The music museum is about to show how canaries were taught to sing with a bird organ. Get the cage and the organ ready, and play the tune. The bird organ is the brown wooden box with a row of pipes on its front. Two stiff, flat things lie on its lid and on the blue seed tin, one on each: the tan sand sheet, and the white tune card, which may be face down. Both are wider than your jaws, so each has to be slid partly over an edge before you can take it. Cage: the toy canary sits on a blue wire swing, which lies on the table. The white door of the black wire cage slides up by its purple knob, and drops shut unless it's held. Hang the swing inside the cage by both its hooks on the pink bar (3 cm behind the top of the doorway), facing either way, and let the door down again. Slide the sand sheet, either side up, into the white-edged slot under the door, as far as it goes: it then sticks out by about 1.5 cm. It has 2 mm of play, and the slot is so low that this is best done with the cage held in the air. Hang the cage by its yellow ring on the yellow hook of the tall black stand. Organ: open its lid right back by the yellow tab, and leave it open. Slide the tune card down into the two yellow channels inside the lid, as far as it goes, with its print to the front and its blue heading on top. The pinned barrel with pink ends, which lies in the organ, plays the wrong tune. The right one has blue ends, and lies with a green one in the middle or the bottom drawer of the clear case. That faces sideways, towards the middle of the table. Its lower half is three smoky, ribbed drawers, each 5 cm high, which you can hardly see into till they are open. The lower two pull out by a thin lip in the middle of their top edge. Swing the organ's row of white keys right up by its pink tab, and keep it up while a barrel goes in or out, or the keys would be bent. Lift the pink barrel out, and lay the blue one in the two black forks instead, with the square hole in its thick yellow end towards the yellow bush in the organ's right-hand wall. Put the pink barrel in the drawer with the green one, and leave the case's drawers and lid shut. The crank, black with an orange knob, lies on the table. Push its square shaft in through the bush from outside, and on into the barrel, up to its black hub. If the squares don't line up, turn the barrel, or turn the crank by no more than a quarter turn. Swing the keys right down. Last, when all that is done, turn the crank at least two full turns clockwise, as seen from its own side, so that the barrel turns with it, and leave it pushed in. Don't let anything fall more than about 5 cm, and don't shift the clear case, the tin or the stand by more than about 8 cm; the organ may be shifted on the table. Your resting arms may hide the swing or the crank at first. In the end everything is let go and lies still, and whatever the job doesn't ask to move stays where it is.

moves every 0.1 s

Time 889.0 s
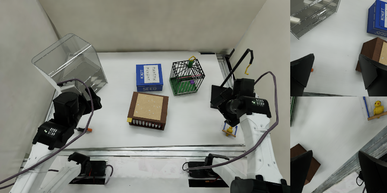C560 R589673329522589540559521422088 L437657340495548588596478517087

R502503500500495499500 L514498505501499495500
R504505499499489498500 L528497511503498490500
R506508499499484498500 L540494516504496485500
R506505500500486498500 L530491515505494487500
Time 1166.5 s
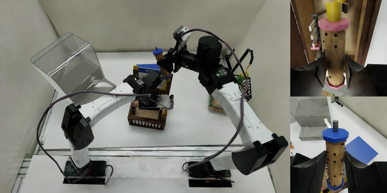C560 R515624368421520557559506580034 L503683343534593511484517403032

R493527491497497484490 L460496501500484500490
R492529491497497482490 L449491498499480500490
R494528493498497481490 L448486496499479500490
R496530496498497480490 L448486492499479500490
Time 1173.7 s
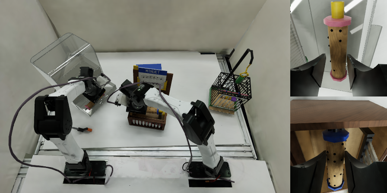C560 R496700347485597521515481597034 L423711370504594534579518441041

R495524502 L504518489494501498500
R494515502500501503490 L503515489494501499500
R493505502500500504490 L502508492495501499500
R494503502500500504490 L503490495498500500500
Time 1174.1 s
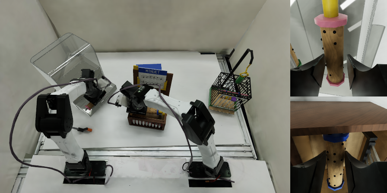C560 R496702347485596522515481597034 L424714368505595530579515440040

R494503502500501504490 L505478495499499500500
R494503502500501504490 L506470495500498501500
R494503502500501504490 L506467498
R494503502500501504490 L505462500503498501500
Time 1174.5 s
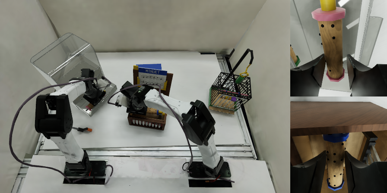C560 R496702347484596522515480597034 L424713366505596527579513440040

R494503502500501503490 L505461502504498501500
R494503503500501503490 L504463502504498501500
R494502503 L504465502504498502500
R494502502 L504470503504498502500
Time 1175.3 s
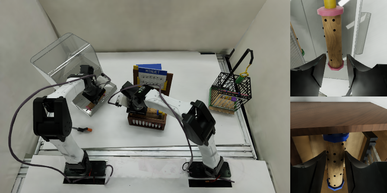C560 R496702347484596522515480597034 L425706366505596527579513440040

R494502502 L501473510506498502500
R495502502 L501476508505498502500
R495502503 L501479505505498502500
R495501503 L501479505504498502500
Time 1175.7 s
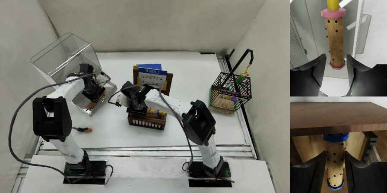C560 R496702347483596521516481597034 L425704367505596528579514440040

R495501503 L501479505505498502500
R495501503 L501479505505498502500
R495501503 L501481506505498501500
R495501503 L500485505504499501500
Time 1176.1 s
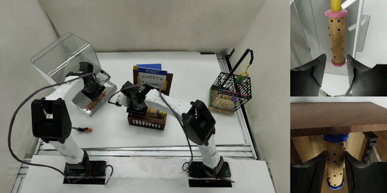C560 R496702347483596521517481597034 L425700368503595532580517442040

R496501502 L499493503
R496500502
R496499502 L500504498
R496498502 L500504498
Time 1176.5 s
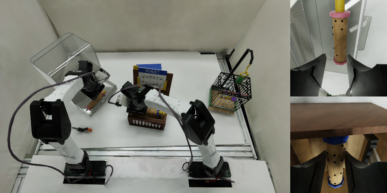C560 R496703347484596521517481597034 L425698368503594533580518443040

R496497501 L501503499
R496497501 L501503499
R497497501 L501503499
R497497501 L500503499
R497497501 L500503499
R497497501 L500503499
R497497501 L500503499
R501502499500500499514 L500500500
R505507496499502496508 L500497500501500500500
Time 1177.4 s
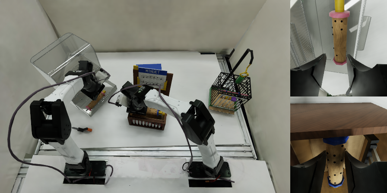C560 R494703348481596523517481597038 L425698368503594533580518443040

R505507496499502496507 L500497500
R517509489496502491500 L500497500
R528509486494502486500 L500497500
R530509486493502486500 L500498500
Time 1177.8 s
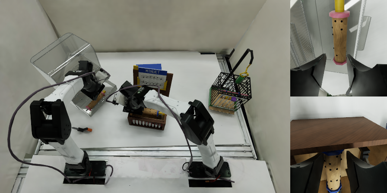C560 R490703349476594525518479596041 L425698368503594533580518443040

R528494486495502488500 L500498500
R527478486496502489500 L500498500
R526467486497503491500 L500498500
R528460484497503490500 L500498501501499499500
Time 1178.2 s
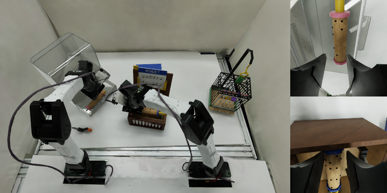C560 R488701349474593525518480596041 L425698368503594534580518443040

R531457481497503489500 L500498502502498499500
R534455479496503488500 L514502508503498497485
R537455475495503487500 L528506514505498496485
R540456473494503486500 L540509520506499495489
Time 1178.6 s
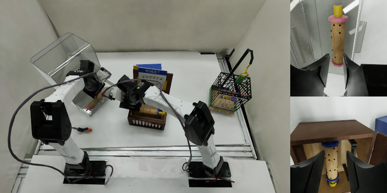C560 R486691350471592527519478596041 L429697370504593537580519444026

R543468473493503485500 L532510517505499496500
R544466472492506488500 L531511517505499496485
R544463472490508492500 L531511519505498496485
R543458472490510495500 L535512520506499496489
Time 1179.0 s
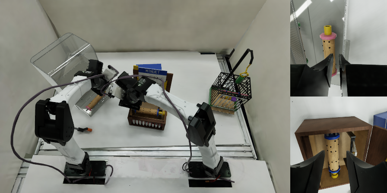C560 R486683348470592526522481596041 L440697374508590543580519444011

R544465474489513500500 L538521520508500500488
R546476473488516503500 L537529520510500503489
R548489476488515500500 L524529516508498504495
R549497477487516499500 L510540510507499509500
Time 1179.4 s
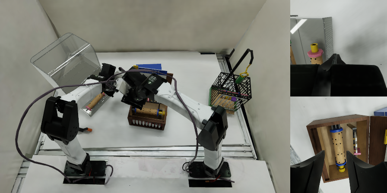C560 R489675344460588525533488594041 L452702376509587549578524442000

R545500477487516499500 L498545507508499513500
R544502477487515498500 L494542505507499513500
R547499475486517500504 L495533502503500510500
R547495475486518503500 L499519502500502505500
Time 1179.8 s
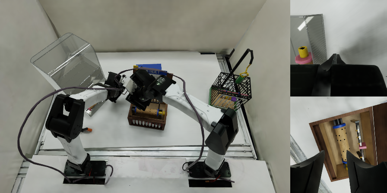C560 R494675342454586525544498590043 L452712374501586551576533443000

R550496472485520504505 L497509506501502503500
R550496471484521505500 L496507507501502504500
R547497472484521506500 L483506515505501509500
R546500472483520506500 L470505523509499513500
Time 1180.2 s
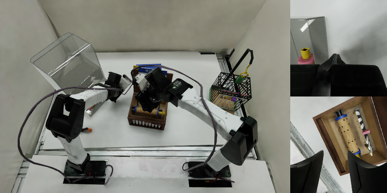C560 R501671339446580527558512581046 L451712376500584554574536443000

R539504475485516502500 L470506522508499513500
R538505474484516502500 L466508523509499515500
R538506473484517503500 L463509525509499517500
R544508470482519504500 L461508527512499520500
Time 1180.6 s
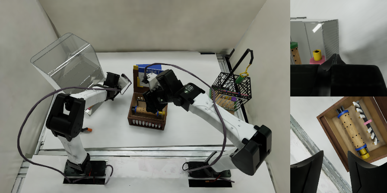C560 R506669336439574529565525572046 L445712381493579561569548446000

R546506470481521506500 L456505530514497522500
R543504470482521507506 L460502528517497524500
R540506470481521508506 L466499526518498525500
R539509470480520508505 L470499523517498525500
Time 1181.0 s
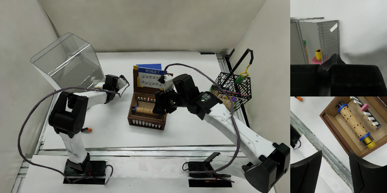C560 R514666332433566535571541557051 L438713387480567571559566454000

R539510470479521508500 L472500521516498524500
R538511471479521508500 L471504518512497520500
R536513470478520508500 L469507515509497515500
R529515474481515504500 L474505511506497510500
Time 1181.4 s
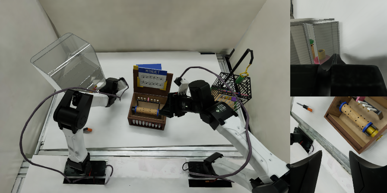C560 R521663328429558541571557542051 L433714391472556578547579460000

R527517475480514503500 L476501511505496506500
R525518475481513503500 L480499511504495503500
R527521475480514502500 L484499511503496502500
R523521477482511500500 L486500510502496502500
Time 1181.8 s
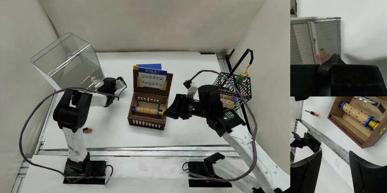C560 R525662325428552545568566532051 L430713392470554579547580463000

R521520479484509498505 L488500510502496502500
R520524481484508497505 L489500510502497502500
R522527481484509496500 L490500510502497502500
R523525481485509496500 L490500509502497502500
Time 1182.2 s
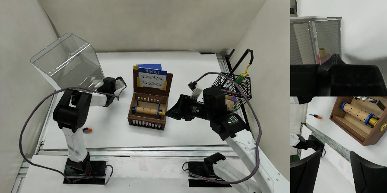C560 R527661324428550548566570527056 L429713393470554579547580463000

R523524481486509497500 L490501509502497502500
R521525482486508496500 L491500508502497502500
R518527482485507495500 L493499505502498502500
R514527483485505494500 L497498503
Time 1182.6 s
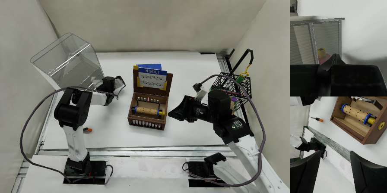C560 R529660323428547551565572525056 L428714394468553578547581464000

R513528484485504494500 L498497502
R513528484485504493500 L498497502
R513528484485504493500 L498497502
R513526485486504493500 L498497502
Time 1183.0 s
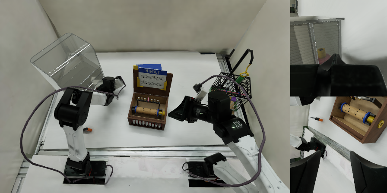C560 R530661323429549551565572523056 L428714395468553578546581464000

R512524485487503494500 L498497501
R510521486488503494500 L499497501
R507518487489502495500 L499498501
R505513489491501496500 L499498501
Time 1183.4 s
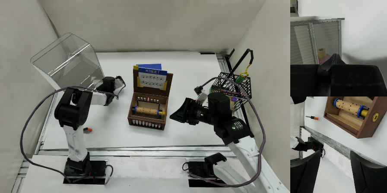C560 R532665321432554550568571517056 L427714395467553578546581465000

R503510491493500497500 L499498501
R501506493495499498500 L499498500
R500503495 L499498500
L499498500
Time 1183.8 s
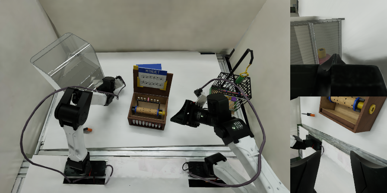C560 R533667319433558547570570512056 L427714395467553579546581465000

L499498500
R499497502 L499498500
R499497502 L499498500
R499496502 L499498500
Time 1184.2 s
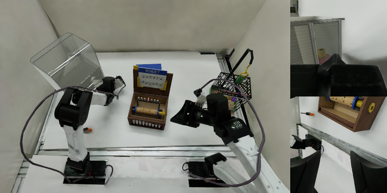C560 R533668319434559546570570511056 L427714395467553579546581465000

R498496501
R498496501
R499496501
R499496502 L499498500
R499496502 L508494488498498498500
R499496501 L516490477495497496500
R499496502 L520488470494497495500
R499496501 L530483463493495491514
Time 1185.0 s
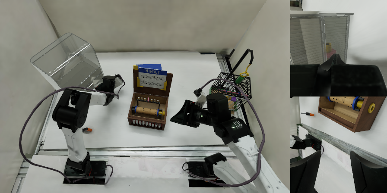C560 R533667319434559546570570512056 L427708393462550578548582470000

R499497501 L539485459492494487506
R499498500 L538495451490490485506
L531499448491485483500
L523501445492481483505
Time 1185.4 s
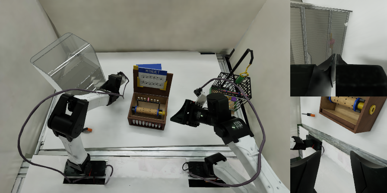C560 R533667320433558547570570513056 L435701385460553575560577477004

L519501443492479483505
L519500442492479483506
L520499442492479483500
L518498441492479483507
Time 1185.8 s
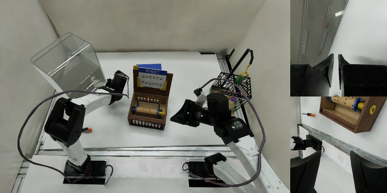C560 R533667320433558547570570513056 L440697375454558567574567492010

L517498439492478484505
L517498437491478484507
L518498435490478483500
L517497435490477483506
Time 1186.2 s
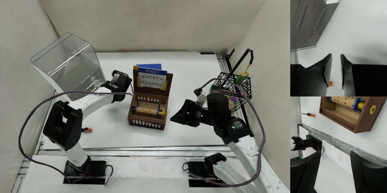C560 R533667320433558547570570513056 L444694365450564558583555510017

L515496434490477484500
L515495433490477484506
L515495432489477484500
L515494431489477483506
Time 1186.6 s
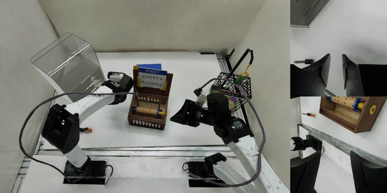C560 R533667320433558547570570513056 L448690356449570550586542528024

L515493432489476483500
L511494433488476484500
L508495435488477484500
L497501437486476486500
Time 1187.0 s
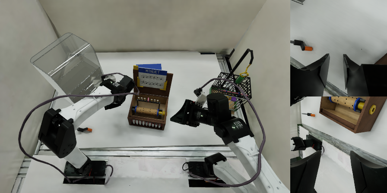C560 R533667320433558547570570513056 L452687347452578541584527547026

L488506438485476487500
L482510445486477486505
L477515450486477485505
L472517453486478485500
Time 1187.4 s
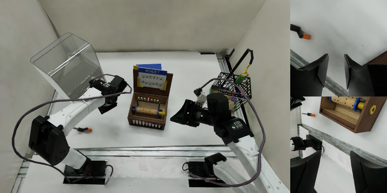C560 R533667320433558547570570513056 L446686342456584533576515564030

L473517455486479484500
L473518455485481484500
L475518456485483484500
L477518456485483483500
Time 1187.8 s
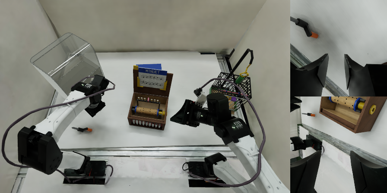C560 R533667320433558547570570513056 L434688339461589524561506579030

L480519456485483482500
L482518457486484481500
L485518458486484480500
L487518459487485479500
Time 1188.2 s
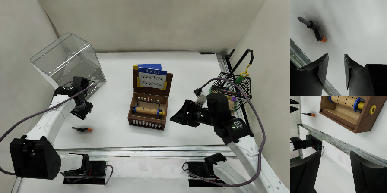C560 R533667320433558547570570513056 L422690335467593516542500591030

L490518460488485477500
L492519460488485476500
L495518462488485475500
L498517465489486475500
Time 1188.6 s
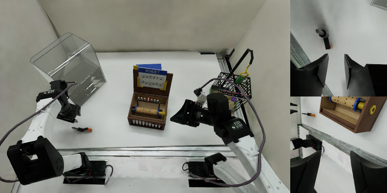C560 R533667320433558547570570513056 L409692331476597510521496598030

L503516467490488475500
L512516470490491477500
L517514474491494478500
L521512477492496480500
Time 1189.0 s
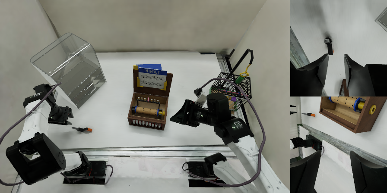C560 R533667320433558547570570513056 L402694329483598508507494600030

L521510478492496481500
L521509480492497482500
L523508482492498483500
L523507483493498483500
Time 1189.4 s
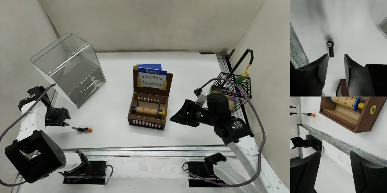C560 R533667320433558547570570513056 L398695328485599506501494600031

L522505485494497483500
L522504486495497484500
L525504487495499484500
L528503489495501485500
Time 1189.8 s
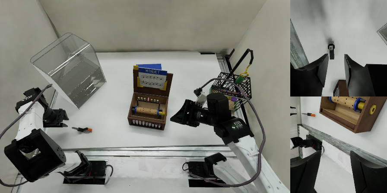C560 R533667320433558547570570513056 L396695327486599505497494600031

L529502489495502485500
L529502489494502485500
L530503489494501485500
L528502489494501486500
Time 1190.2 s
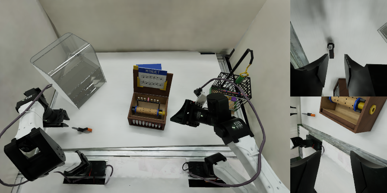C560 R533667320433558547570570513056 L397696327490599505497495600031

L525500489495501488500
L520499489496500491500
L515499491496500493500
L510499493497500496500
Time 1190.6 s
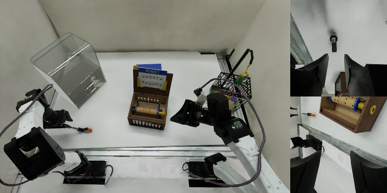C560 R533667320433558547570570513056 L402696325498600503498497600031

L505500495497500498500
L501500497
hold
L498500500
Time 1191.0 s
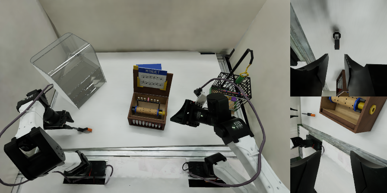C560 R533667320433558547570570513056 L403696323500600500498500600031

L498500501
L498500501
L498500501
L498500501
L498500501
L498500501
hold
L497515498499501501500
L496530496498502502500
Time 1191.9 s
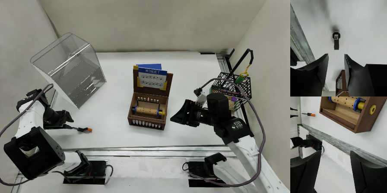C560 R533667320433558547570570513056 L403696324500600501497499600031

L496531495498502502500
L497535494
L496533497500503502500
L497531496500503501500
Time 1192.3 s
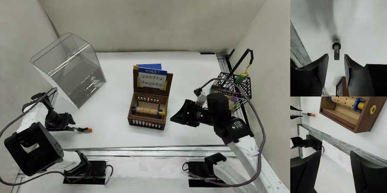C560 R533667320433558547570570513056 L402705324499600499498501600031

L500529494
L501520493499502499500
L502513493
L502508493
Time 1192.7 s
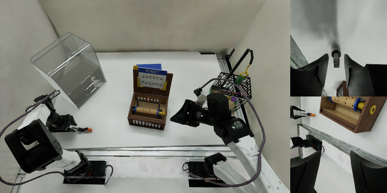C560 R533667320433558547570570513056 L402709324498600500499500600031

L503508492
L504507491498502499469
L504507491498502499469
L504507491498502499480
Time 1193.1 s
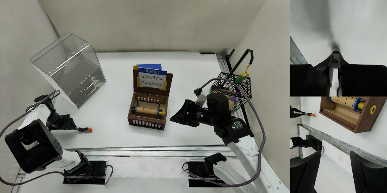C560 R533667320433558547570570513056 L402709324498600500499500600008

L503507491498501499493
L503506491497501499493
L503506492497501499493
L503506492496501498493
